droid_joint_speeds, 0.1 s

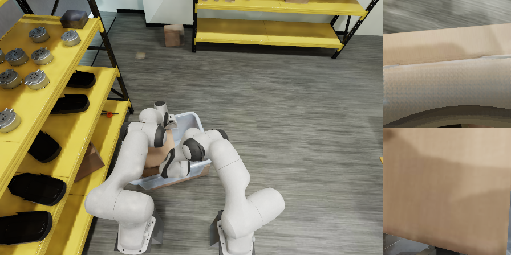R joints 30 74 14 -105 23 193 31, 404 115 195, 11 24 -97, 40 -90 -18, 0. L joints -6 79 3 -68 -10 139 33, 658 207 229, -14 -5 -99, 25 -97 1, 0. Camera -164 -13 1559, 55 1 -84, 5 -100 2

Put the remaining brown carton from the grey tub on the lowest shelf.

[-0.04, -0.32, 0.01, -0.28, 0.02, -0.04, 0.02, 0.99, 0.01, -0.28, -0.01, -0.25, 0.00, -0.05, 0.01, 1.00]
